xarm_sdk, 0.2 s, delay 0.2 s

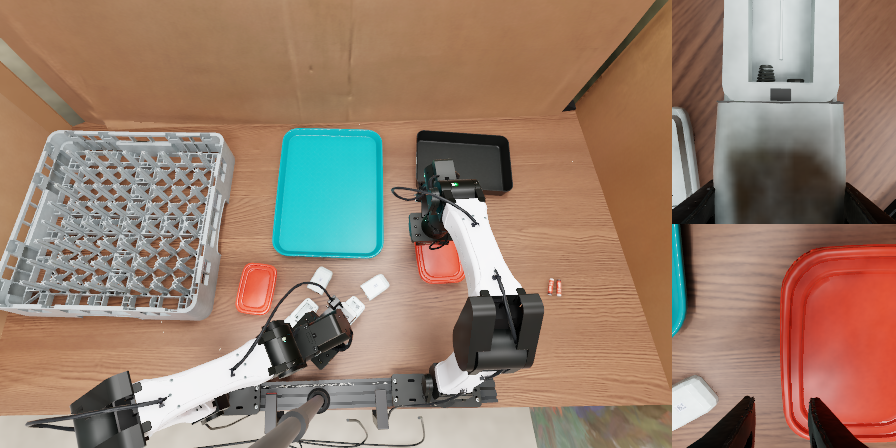R 336 -246 126, 5 2 -100, 0 -100 -2, 22. L 126 -5 85, 19 -26 -94, -73 -68 4, 53. Camera 54 -33 945, 37 0 -93, -4 -100 -1
right.set_servo_cartesian([335.9, -246.1, 125.6, -178.9, -2.6, -0.1])
right.set_gripper_position(196)
left.set_servo_cartesian([125.6, -5.5, 84.7, 177.5, -19.0, -46.4])
left.set_gripper_position(479)

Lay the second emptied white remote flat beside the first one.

right.set_servo_cartesian([326.4, -247.9, 106.1, -179.9, 0.9, -0.1])
right.set_gripper_position(195)
left.set_servo_cartesian([128.6, -5.6, 46.2, 180.5, -18.7, -46.7])
left.set_gripper_position(110)
